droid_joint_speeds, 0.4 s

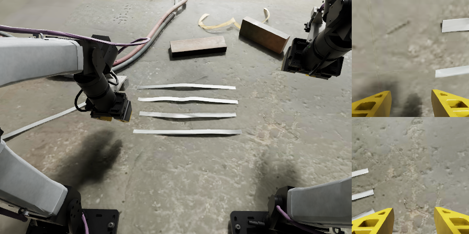R joints -12 80 68 -49 2 4, 333 -306 184, 47 -13 -87, -28 -96 0, 39. L joints -10 91 55 -49 4 -3, 272 168 56, 7 -9 -99, -13 -99 8, 39. Camera -74 -11 564, 57 2 -82, 2 -100 -1

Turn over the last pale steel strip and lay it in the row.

[0.00, 0.00, 0.00, 0.00, 0.00, 0.00, 0.58, 0.59, 0.15, 0.14, -0.09, -0.27, -1.13, 0.58]
